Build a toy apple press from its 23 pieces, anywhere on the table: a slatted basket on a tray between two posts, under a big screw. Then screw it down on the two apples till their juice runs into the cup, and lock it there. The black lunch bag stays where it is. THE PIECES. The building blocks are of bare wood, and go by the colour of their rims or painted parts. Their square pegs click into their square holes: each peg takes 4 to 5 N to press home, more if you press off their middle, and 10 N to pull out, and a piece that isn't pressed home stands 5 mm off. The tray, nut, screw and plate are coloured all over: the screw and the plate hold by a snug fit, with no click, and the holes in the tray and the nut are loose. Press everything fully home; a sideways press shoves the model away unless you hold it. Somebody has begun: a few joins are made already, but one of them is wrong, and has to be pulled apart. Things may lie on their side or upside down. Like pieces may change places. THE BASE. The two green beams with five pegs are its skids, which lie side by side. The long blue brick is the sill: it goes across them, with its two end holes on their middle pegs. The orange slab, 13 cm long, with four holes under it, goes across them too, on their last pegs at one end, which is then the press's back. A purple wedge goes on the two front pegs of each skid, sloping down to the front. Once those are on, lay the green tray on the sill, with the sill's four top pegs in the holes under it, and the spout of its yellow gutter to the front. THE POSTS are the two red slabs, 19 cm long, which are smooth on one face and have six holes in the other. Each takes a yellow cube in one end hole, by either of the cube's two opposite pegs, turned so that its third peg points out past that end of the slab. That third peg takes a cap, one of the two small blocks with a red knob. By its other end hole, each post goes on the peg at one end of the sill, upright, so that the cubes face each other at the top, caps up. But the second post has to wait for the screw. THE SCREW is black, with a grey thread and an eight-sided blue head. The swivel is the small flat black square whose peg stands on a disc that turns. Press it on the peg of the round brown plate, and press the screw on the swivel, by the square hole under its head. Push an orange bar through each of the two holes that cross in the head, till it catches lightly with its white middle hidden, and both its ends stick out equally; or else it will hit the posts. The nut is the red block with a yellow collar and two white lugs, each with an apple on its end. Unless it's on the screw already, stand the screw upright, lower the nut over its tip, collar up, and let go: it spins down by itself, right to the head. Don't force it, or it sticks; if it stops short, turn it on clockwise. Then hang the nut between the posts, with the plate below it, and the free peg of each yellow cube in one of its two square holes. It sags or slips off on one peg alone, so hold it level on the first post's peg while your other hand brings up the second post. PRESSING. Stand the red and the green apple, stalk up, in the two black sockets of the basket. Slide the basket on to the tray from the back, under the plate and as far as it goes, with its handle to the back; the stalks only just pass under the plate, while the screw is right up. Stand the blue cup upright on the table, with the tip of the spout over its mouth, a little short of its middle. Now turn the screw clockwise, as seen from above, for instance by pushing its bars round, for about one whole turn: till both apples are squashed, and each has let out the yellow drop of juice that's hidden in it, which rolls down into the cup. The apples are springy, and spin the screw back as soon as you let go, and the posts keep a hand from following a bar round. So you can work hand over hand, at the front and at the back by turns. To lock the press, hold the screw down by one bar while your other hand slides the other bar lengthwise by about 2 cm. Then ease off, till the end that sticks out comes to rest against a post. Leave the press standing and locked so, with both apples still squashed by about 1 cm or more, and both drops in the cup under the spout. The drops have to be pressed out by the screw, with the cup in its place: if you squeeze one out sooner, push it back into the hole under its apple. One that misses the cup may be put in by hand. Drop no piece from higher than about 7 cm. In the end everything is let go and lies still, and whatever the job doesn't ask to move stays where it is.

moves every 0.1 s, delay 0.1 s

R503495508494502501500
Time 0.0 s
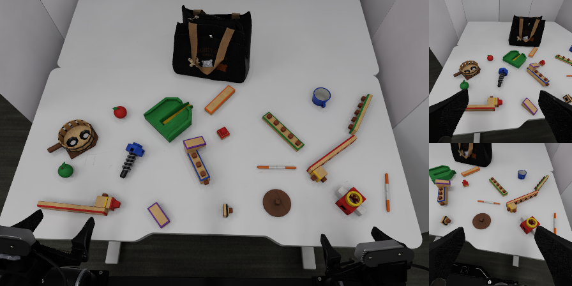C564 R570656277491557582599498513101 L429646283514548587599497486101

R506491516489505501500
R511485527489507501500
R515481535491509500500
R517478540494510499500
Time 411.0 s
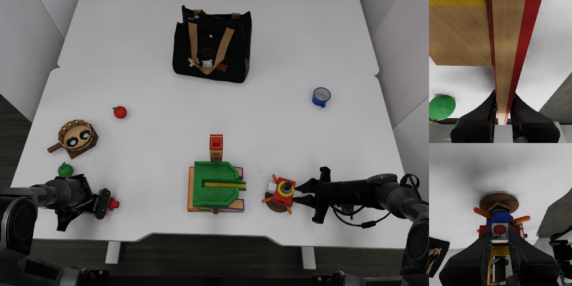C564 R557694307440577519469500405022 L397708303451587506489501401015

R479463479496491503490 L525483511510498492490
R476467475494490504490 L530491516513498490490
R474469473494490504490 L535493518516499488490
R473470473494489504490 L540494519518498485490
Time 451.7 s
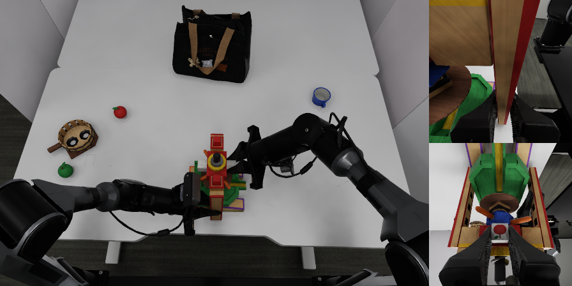C564 R511665317436577502497500400022 L505687297587549498501494400015

L497500495
L497504493501503500490
L499503495502503500490
L501502495502503500490
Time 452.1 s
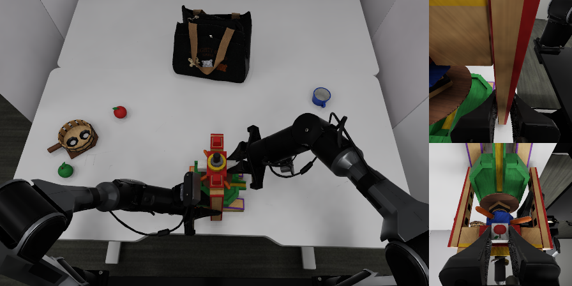C564 R511665317436577502498500400022 L505687297587549498501493400015

L500500496502503500490
L498497496502503500490
L498499497502503500490
L499502497502503500490
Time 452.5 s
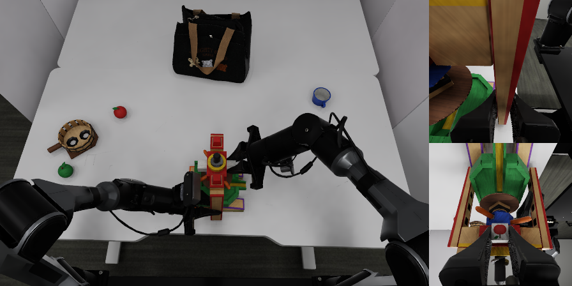C564 R511665317436577502498501400022 L505687297587549498501493400015

L499502497502503500490
L499501497502503500490
L499501497
L499501497
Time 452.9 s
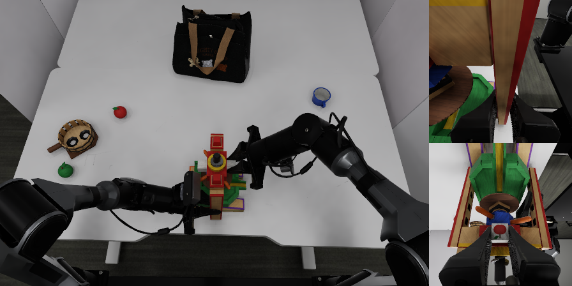C564 R511665317436577502498501400022 L505687297587549497500494400015

L499501496
L500501496
L500501497
L499501497
L499501496
L500501497
L499501497
L499501496
L500501496
L500501497
L499501496
L499501496
L500501497
L499501497
L499501497
L500501496
L500501496
L499501497
L499501497
L499501496
L500501496
L500501497
L499501496
R500500500500500500519 L499501496
R500500500500500500519 L499501496
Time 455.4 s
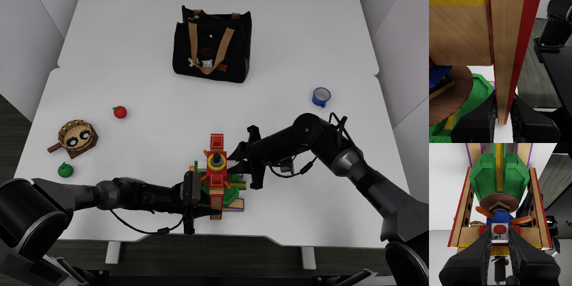C564 R511665317436577502498501400024 L505687297587549497500494400015

R509490501500500500515 L500501496
R518480503 L500501496
R525476499505499499490 L500501496
R529479494508498499489 L500501496
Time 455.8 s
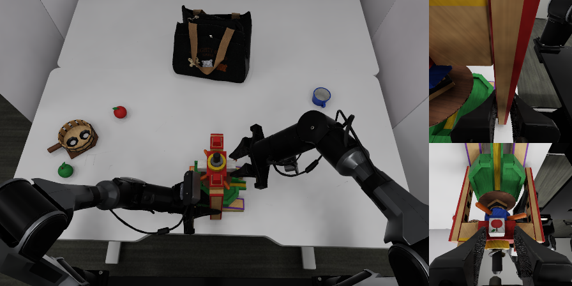C564 R514661316435576501499500400038 L505687297587549497500494400015

R525500486510497501479 L500501496
R520521480510497503484 L500501496
R513525485507498503493 L500501496
R502528497503502505492 L500501496
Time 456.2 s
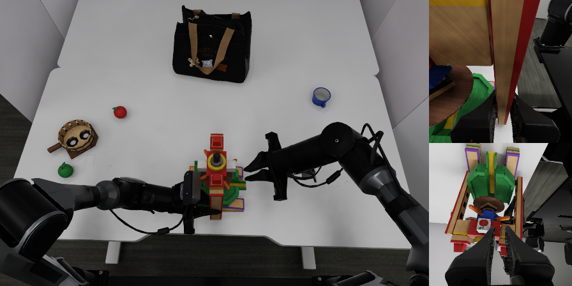C564 R521661308434575503505508400015 L505687297587549497500494400015

R495532505500505507492 L500501496
R492539506497506508500 L500501497
R490545507495507508496 L500501497
R490546508494507507500 L500500497
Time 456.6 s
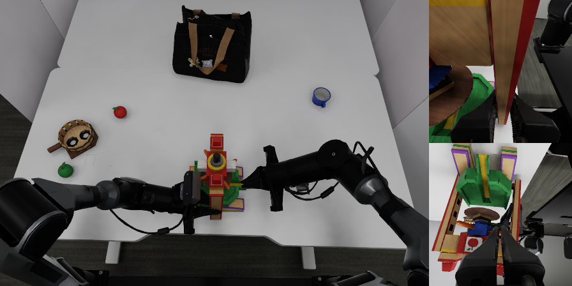C564 R519671307428569503502507400002 L505687297587549497500494400015

R492540508495507506500 L500500497
R489536507496506504500 L500500497
R486535506497505503500 L500500497
R482532506499504501500 L500500497
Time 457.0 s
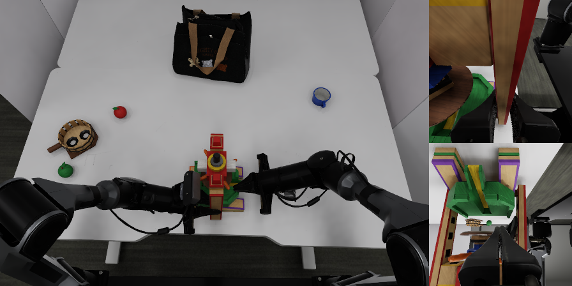C564 R515683308423563503497501400000 L505687297587549497500494400015

R479529504 L500500497
R485525502500502497500 L499500498
R493523501499502495500 L499501498
R502521501499501494500
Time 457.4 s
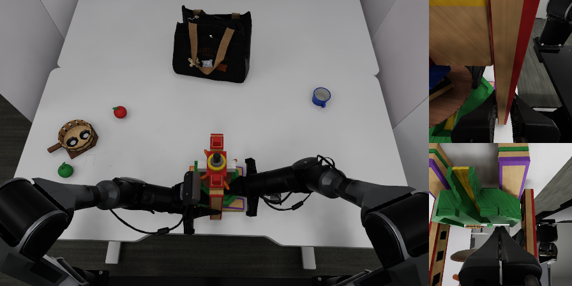C564 R508689309421562504495500400000 L505687297587549497499495400015

R507521501499501493500
R510522500499501492500
R511523499500501492500
R513525498499501491500
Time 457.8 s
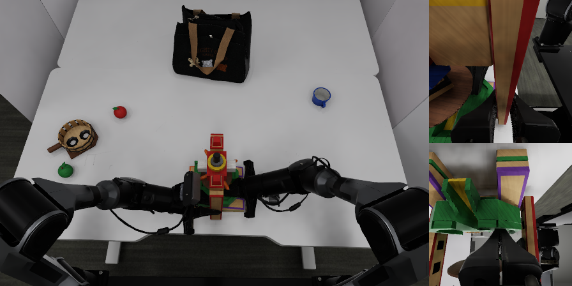C564 R508693308423564503495499400000 L505687297587549497499495400015

R515527498499501490500
R515529496498501490500
R515528496498501490500
R516531496498501489500
R518533495498502488500
R519535495498501487500
R520537495498501486500
R520536496498502487500
R520536496498502487500
R520536497498502487500
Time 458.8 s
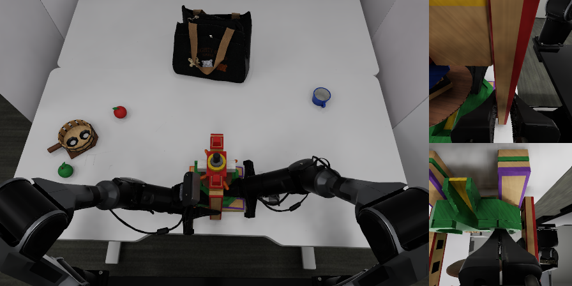C564 R508693308423564503496500400000 L505687297587549497499495400015

R519536496498502487500
R519535496498502487500
R519535497497502487500
R520536497497502487500
R520536497497503487500
R520536495497502487500
R520536495497502487500 L502503501500499500490
R519536496497502487500 L503505501499498500490
R519535496497502487500 L502505501
